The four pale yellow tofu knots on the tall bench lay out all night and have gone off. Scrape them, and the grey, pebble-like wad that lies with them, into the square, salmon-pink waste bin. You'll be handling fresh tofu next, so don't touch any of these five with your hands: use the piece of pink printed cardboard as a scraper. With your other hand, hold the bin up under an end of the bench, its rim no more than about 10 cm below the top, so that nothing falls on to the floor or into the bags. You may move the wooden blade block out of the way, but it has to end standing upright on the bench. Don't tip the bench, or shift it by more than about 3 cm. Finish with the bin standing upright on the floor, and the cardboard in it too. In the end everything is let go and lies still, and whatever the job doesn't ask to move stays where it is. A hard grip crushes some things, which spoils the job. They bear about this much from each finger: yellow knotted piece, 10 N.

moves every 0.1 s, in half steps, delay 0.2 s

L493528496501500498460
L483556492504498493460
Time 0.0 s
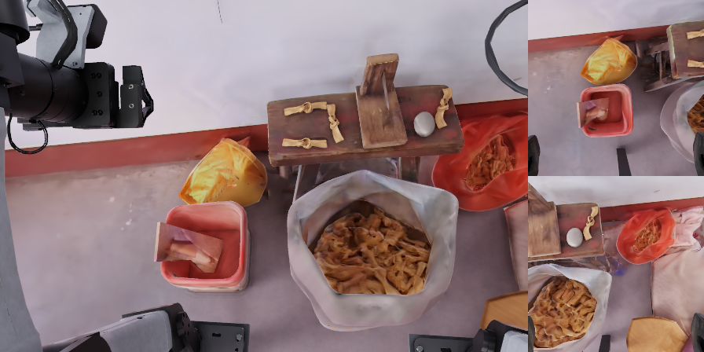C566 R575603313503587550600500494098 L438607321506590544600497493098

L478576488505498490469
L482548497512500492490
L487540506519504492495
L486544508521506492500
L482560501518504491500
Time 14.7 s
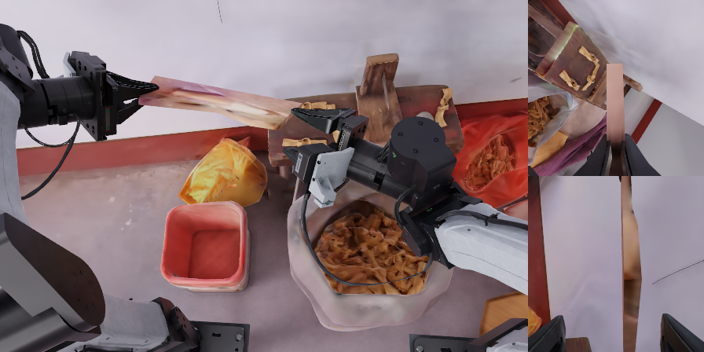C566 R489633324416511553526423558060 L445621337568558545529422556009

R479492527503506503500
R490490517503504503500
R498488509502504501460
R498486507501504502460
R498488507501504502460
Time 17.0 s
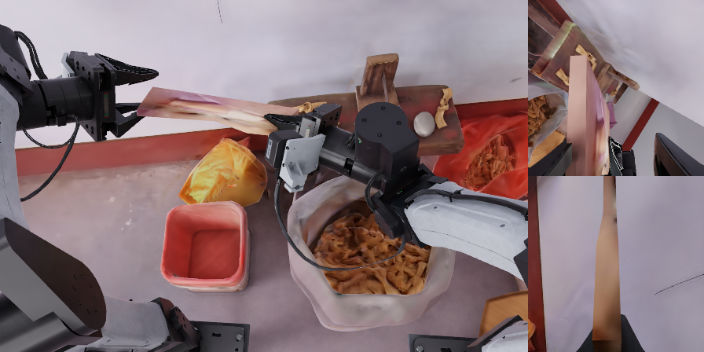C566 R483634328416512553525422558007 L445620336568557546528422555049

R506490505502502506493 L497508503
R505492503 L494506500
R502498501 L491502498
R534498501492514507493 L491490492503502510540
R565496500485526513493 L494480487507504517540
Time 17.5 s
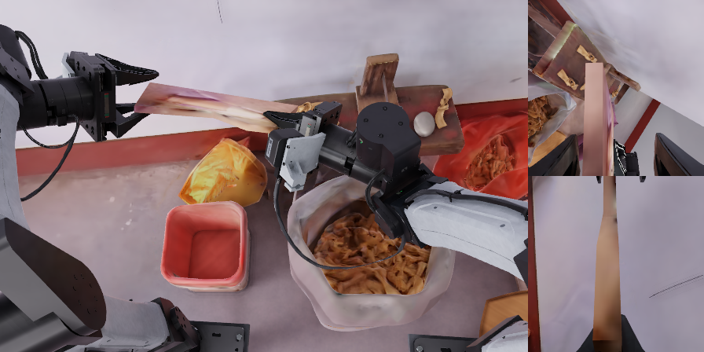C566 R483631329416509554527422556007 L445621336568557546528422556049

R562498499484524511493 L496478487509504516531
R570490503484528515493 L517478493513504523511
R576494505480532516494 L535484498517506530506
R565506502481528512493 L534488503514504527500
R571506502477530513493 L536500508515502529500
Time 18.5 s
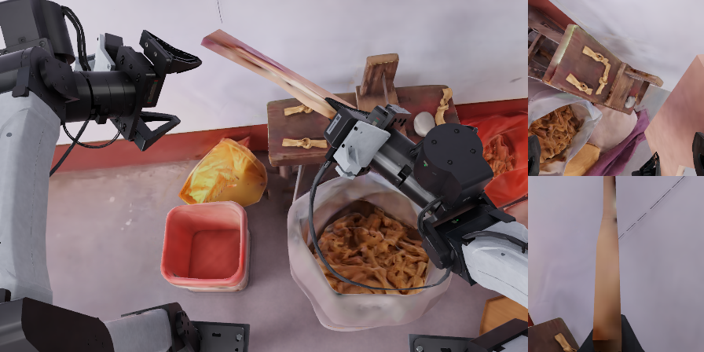C566 R508624328436504577560439552007 L459620335555569547555428542097

R573528500468532511494 L532500524519496530500
R577530499466532512494 L532500530522494533500
R566534499469528509494 L522498527520492527500
R573534500468530511493 L533500528522494531500
R577540499464532513493 L532500532524492533500
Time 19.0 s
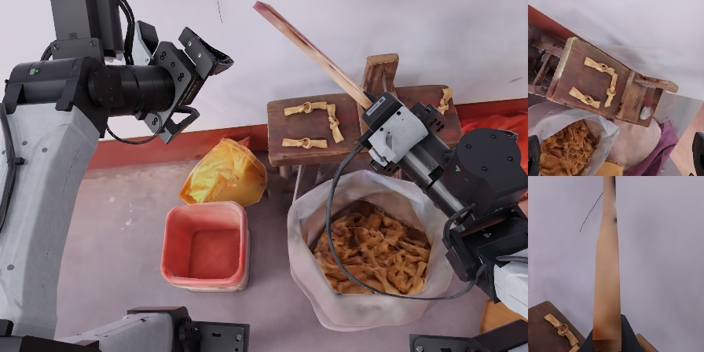C566 R521621328450506586573450546007 L469622336546574549568435533097

R566540499467528509493 L522496531522492527500
R570532498470530513494 L534500532523494529500
R575532501467532516494 L538506539525492534500
R563528502472526512493 L529506535520492527500
R564520504475528514493 L538514539520494527500
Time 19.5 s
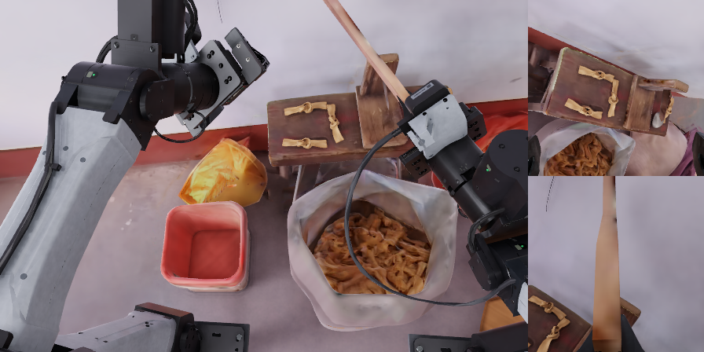C566 R534624328465515592585464538007 L479623338535575556580445525097

R562518507475528514493 L536514544522490531500
R559514508479526512493 L535512540520492527500
R561514509479528512493 L549514540520494527500
R561520509477526515493 L549506546524492526500
R559520510479526514493 L547500549526492526500
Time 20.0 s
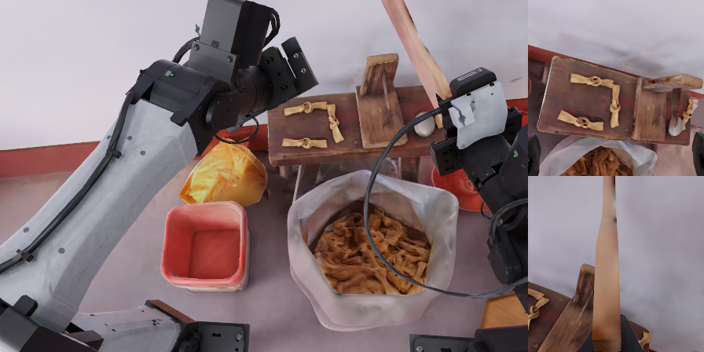C566 R546626329479524595593475527007 L491629340525577559589458517097

R561528516477528515494 L560500547528494523500
R557534517475526516494 L560498549530494523500
R556532519477526513493 L556496550528494523500
R559532518479528514493 L561500551528494523500
R558534521479528514493 L563502551528494523500
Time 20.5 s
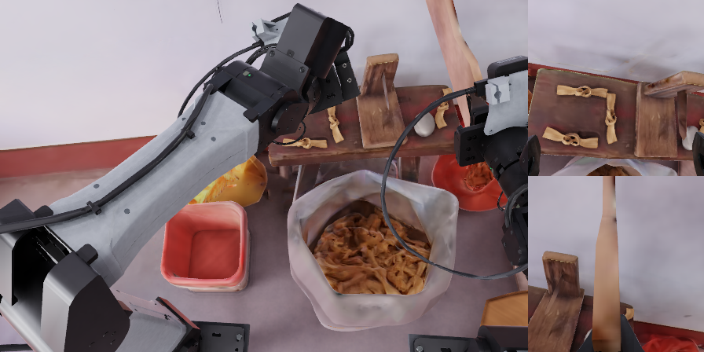C566 R558630332493534594598487512007 L504636344514574565596472511097

R558534521479528514493 L560500547526494524500
R558542521479528514493 L563504544526496524500
R556548519481526512493 L560504543526496524500
R553552516481526512493 L556504542524496524500
R537536512486518508493 L535498536520496519500
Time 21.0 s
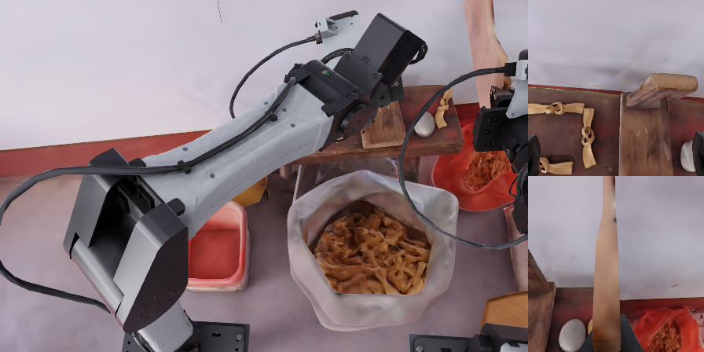C566 R570638336506546589600498494007 L520641349505569573599487506097

R522528510495512504493 L526496532519496515500
R512524507498506501493 L520494527517494514500
R510530505 L525494530517496514500
R509538502 L528498525514496513500
R508542498 L518502520512496513500
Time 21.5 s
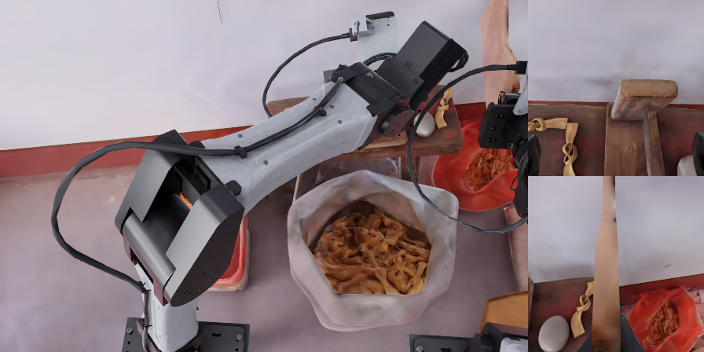C566 R573643338510548587599501488007 L527643352501565576600493505097

R506536498 L514500521512496511500
R506532498 L510498520512496511500
R504530499 L512498519512496511500
R506532498 L512498519511496509500
R505530496 L511498518511496509500
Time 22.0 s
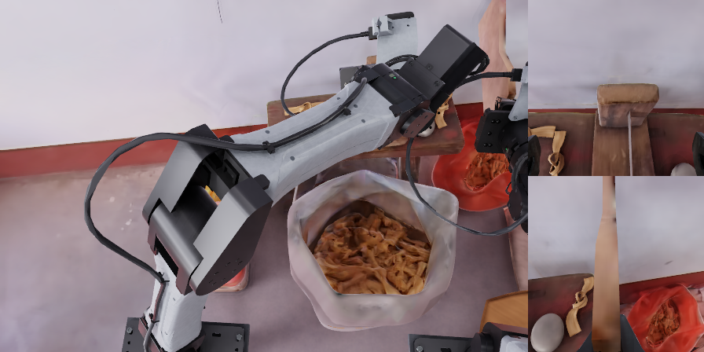C566 R573647338510548587599501488007 L531645354499562578600498504097

R505526496 L504498515509496508500
R503520497 L500494515508496506500
R503518497 L498494513507496504500
R503520495494502500493 L498494513507496504500
R503522495494502500493 L498494513507496504500
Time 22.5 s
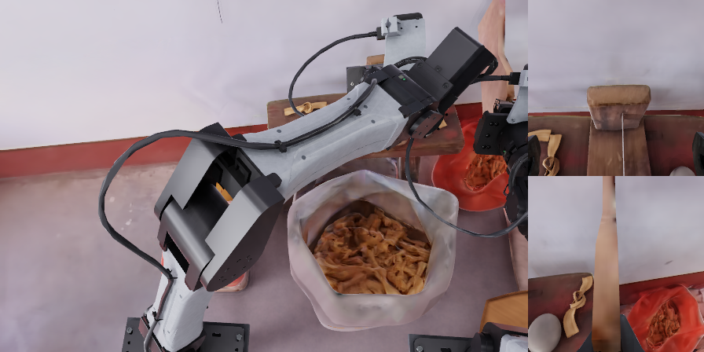C566 R573648338510548587599501488007 L532645354498562579600500503097

R503520495494502500493 L500494513507496504500
R501514496 L499496511505496503500
R501504498 L500498506
hold
hold
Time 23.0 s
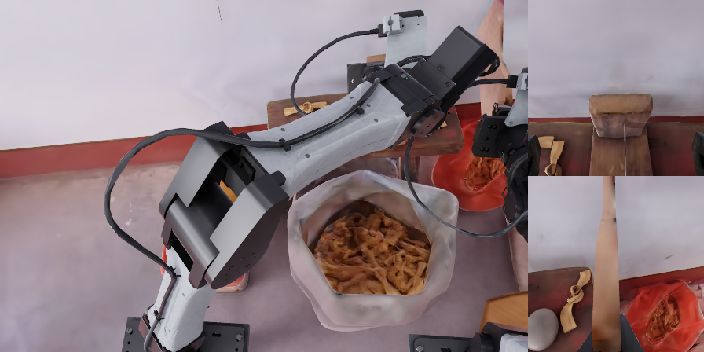C566 R574651338511550586599500487007 L532644356495559581600502505097

hold
hold
L501522516
L504544534
L506560548500498500500
L504564555
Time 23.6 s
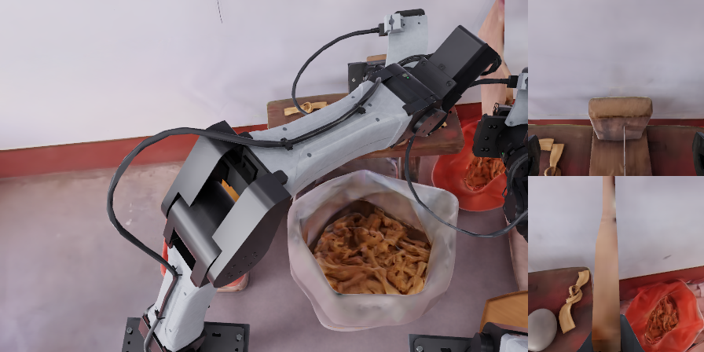C566 R574651338511550586599500487007 L533646357495558581600502505097

L500548550
L502530543
L506510529500504492500
L511500518500504492500
L510498507498504494460
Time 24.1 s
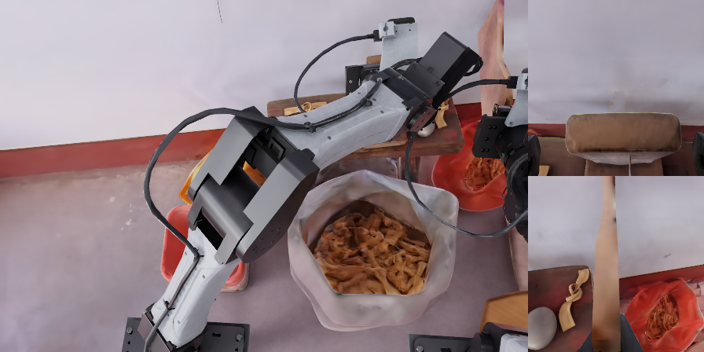C566 R574651338511550586599500487007 L532657365491558581600505508097

L509500504498504494460
L507506502497504497460
L506508500497504497460
L504508499497504497460
L504508499497504497460
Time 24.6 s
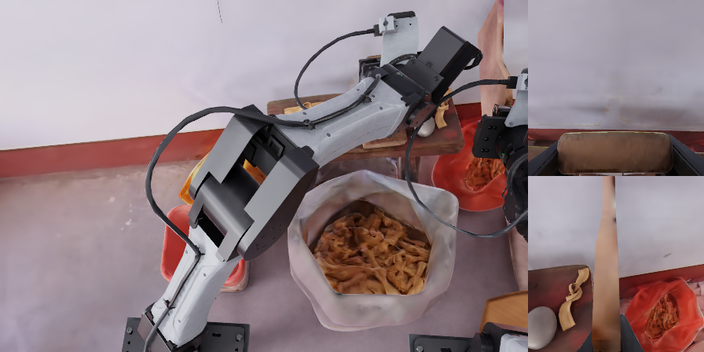C566 R574651337511551586599500487007 L533656366492557581600503507056

L502508499497502497460
L502508499
L500508500
L500506500
L499506498
L499506498
L499506498
L497480497
L495452497
L490426495
L486400494
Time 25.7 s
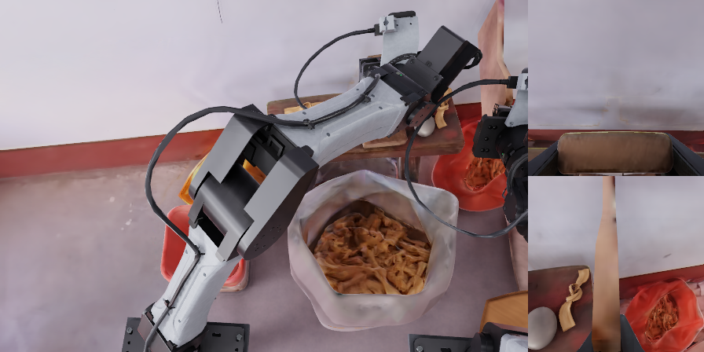C566 R574651338511550586599500487007 L533656367493558581600502507056

L465384487
L444366485506498500490
L447368490512496499490
L456376498516494499490
R492510502500502500493 L444396500519494501490
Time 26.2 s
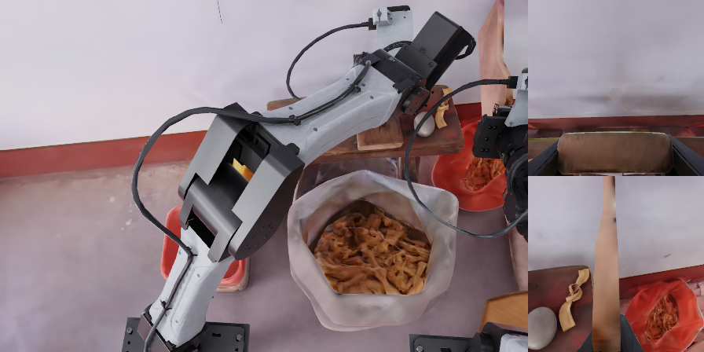C566 R574651338511550586599500487007 L528651365496565576600502504056

R485522504498504501493 L425416493515496502490
R485528504498508501493 L414418492515496502490
R478538504496508501493 L409402503522496498490
R482544503494512502493 L415390510527496494490
R485538504496512501493 L427390507527498494490
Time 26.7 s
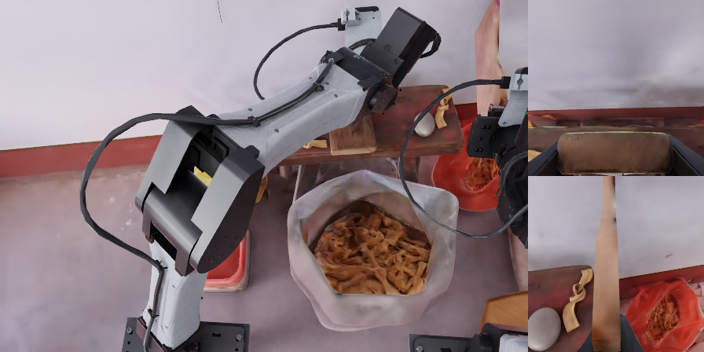C566 R571653338512551585599500486007 L515651362493568573600505505056

R490534503499512502494 L434396509527498494490
R494530502499510502493 L442402509526498495490
R496526501501508502493 L448410509526498497490
R496524501500506500493 L457412508524498497490
R496522501 L465412508524498497490
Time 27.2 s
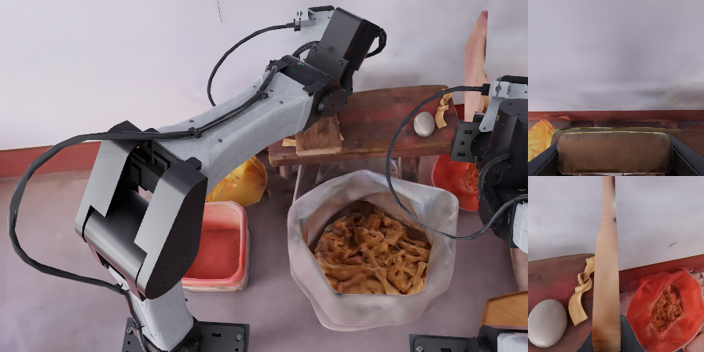C566 R568658339516553583598500482007 L500648361494568573600503505056

R496518501 L478412511524498497490
R496522501499504502493 L487412512526498497490
R494526500 L493414512526496497490
R493532498 L495416510525496499490
R493534498496504501493 L493414510525496499490
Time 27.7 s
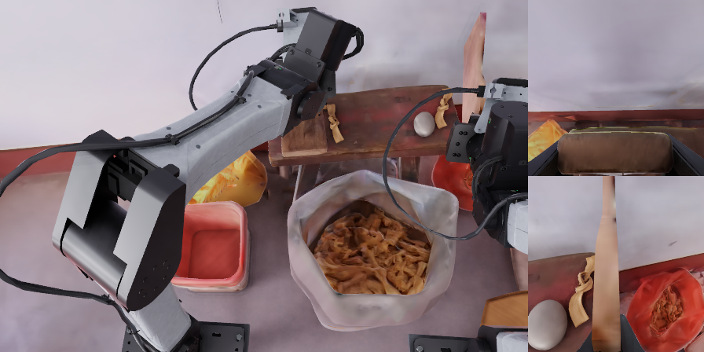C566 R568660339517553583598500481007 L497647361495567574600503504056

R494532500 L493414510525496499490
R494528500 L493420510522494498490
R498522499 L493440510518494499490
R499516498 L494466508511494501490
R500512500 L496486507505496503490
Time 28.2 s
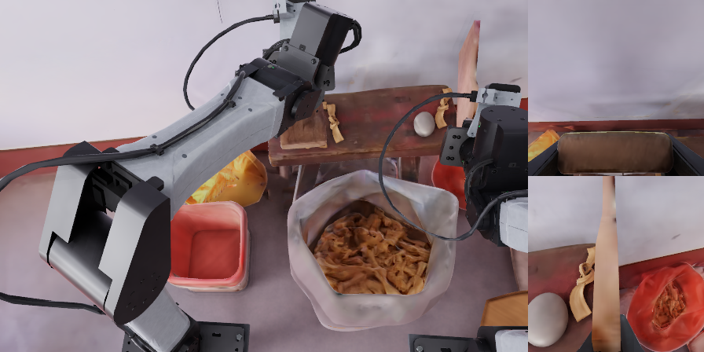C566 R567664339517554582598500480007 L496639362496561579600500504056

R499512498 L500494506
R499514498 L501496504
R499514498 L503500503
R499514496 L502506501
R499510496 L502508499
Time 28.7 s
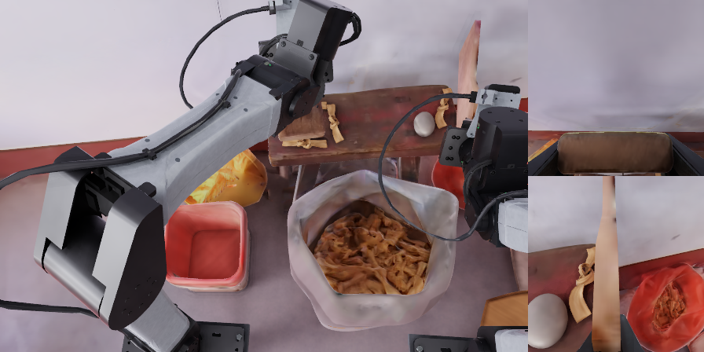C566 R567664339517554583598500480007 L495636363494559581600501507056

L502510499
L501510498
L501510498
L502510499
L501510498
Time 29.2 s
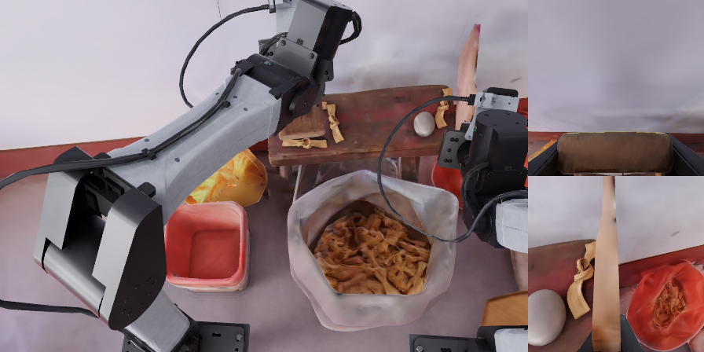C566 R567665339518554582598500479007 L495636363494558581600501507056

R487502500498488501493 L501510498
R477502498496478501493 L502508499
R462502499496472501493 L502508499
R453502495496468501494 L502506499
R438502495495468504494
R425502493493468504494
R416502491493472504494
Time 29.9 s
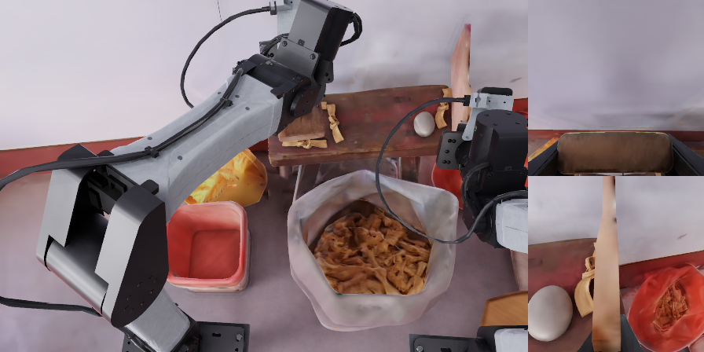C566 R564665339512554583599498487007 L495637363494559580600502507056

R420502490493478504494
R424502491493484504494
R427502492493490504494
R448502494493492506494
R455502496495496506494
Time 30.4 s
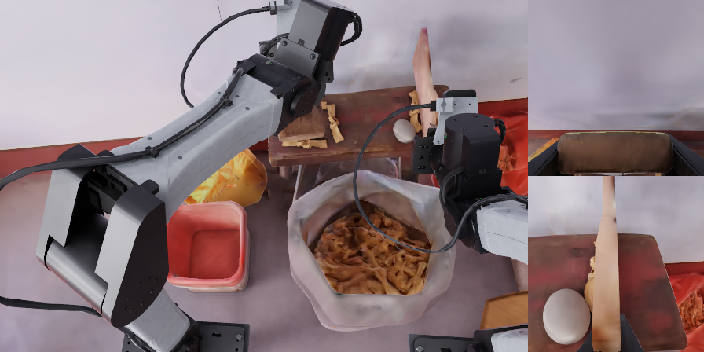C566 R550665338503555584600497499007 L495637363494559580600502507056

R464502498495498504494
R456502498495498504494
R469502501
R478502502
R482502501
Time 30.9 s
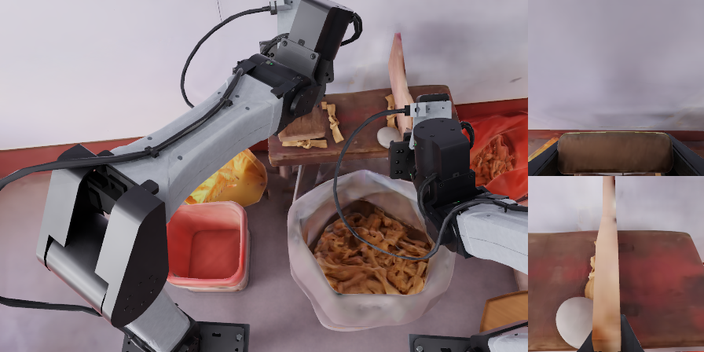C566 R541665337499555584600499501007 L495637363494559580600502506056

R476502503
R473502501494496502494
R475502501494496502494
R475502501496496501494
R480502502
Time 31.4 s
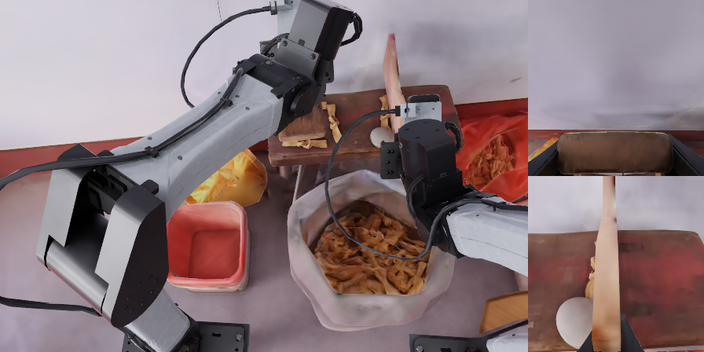C566 R538665337500555584600499501007 L495637363494560580600502506056

R484502503
R486502502495498504494
R487502504495496504494
R486502502495496504494
R486502502495494504494
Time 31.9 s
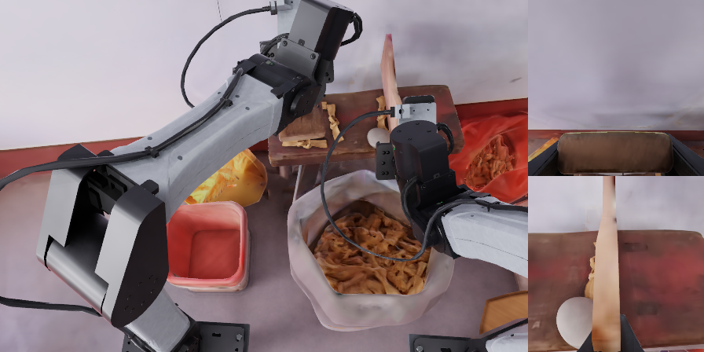C566 R537665337501555584600498500007 L495637363494560580600502506056

R488502501497496503494
R492502500
R496502499
hold
hold
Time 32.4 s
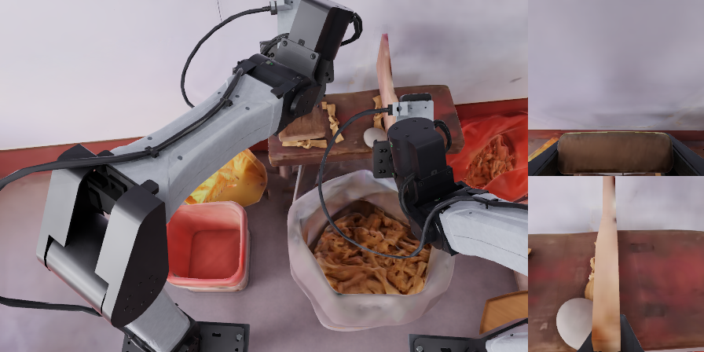C566 R536665338500556583600500501007 L495637363494560580600502506056

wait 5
R522496498
R544488500
R562468499502496499494
R576452497
R580436496509500495494
R557448494509498495494
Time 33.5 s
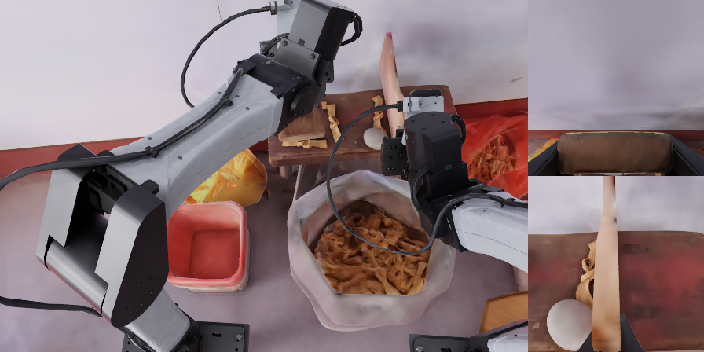C566 R542662338497557582600502503007 L495637363494560580600502506056

R555450496507498496494 L525502501
R562448499507498496494 L552504501502502499490
R578432502509500495494 L573508502500504500490
R560430507513500494494 L554516501
R559430508513498494494 L544522502
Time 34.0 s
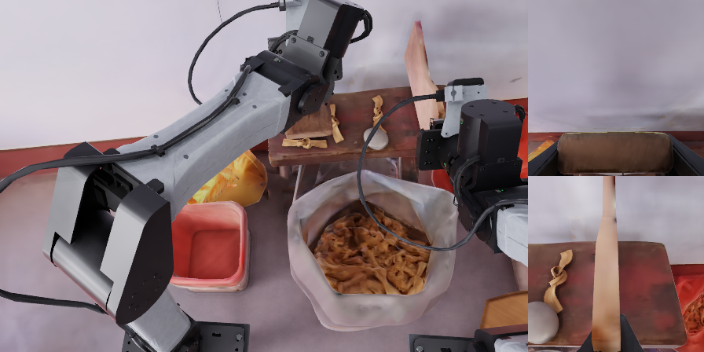C566 R554655337496557582600503503007 L503635363498558581600500502056

R566440504511496495494 L542522502497494505490
R582438503511498495494 L554520505499494504490
R568442505513500494494 L540518501499494504490
R562442505513496494494 L543520498499496504490
R568444503513494494494 L542520500498494507490
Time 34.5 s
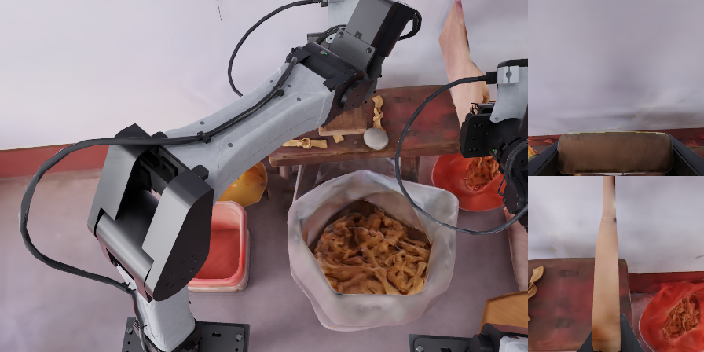C566 R568647338496555584600503502007 L517637363502559581600499499056

R585440505513494494494 L554520505500494506490
R570448505513496494494 L537520504500494506490
R562456507511494495494 L539524499498496507490
R566464504507494496494 L541524498498496509490
R582460503507494494494 L554522505498494507490
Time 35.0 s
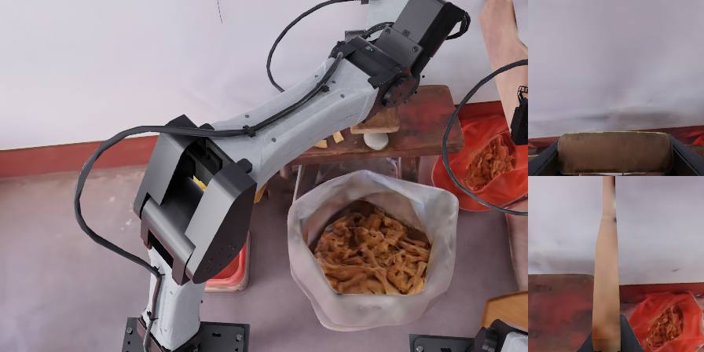C566 R580640338494551586600503505007 L530637363504559581600499496056

R570462503508496493494 L538524501498494507490
R565462502508494493494 L537528498498496509490
R566464499507494494494 L535532498496494509490
R582458501507494494494 L547530505498494509490
R570464498508498493494 L534528503498494509490
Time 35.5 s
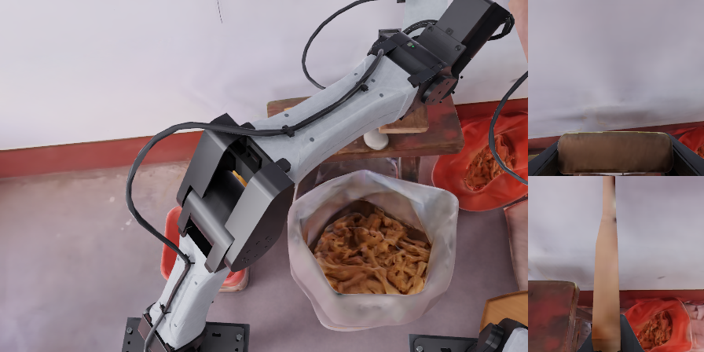C566 R593635339491549587600504508007 L542638364506559581600498494056

R537476498507496494494 L532546501499496511490
R512490497505496494494 L532562503497494511490
R508492498503498495494 L529578513499492511490
R510490499503500495494 L520592513497492511490
R512488499505502494494 L502588508497492511490
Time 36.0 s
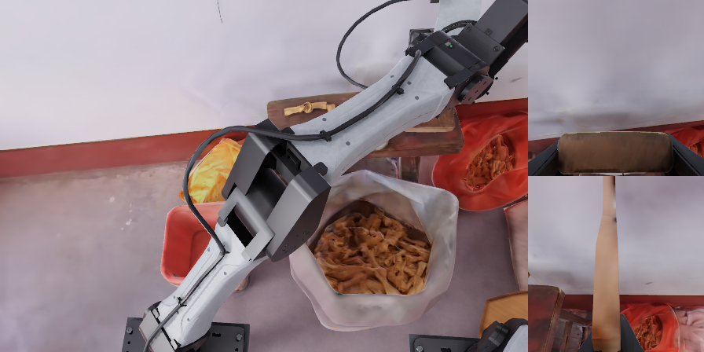C566 R600632339491548587600504509007 L555643365508558581600497493056

R515488500505502494494 L496572507498492509490
R513488500505502494494 L490550509502492506490
R511488501505502494494 L490540509505492503490
R509488502505502494494 L490534507505492503490
R507490502 L487534506504492505490
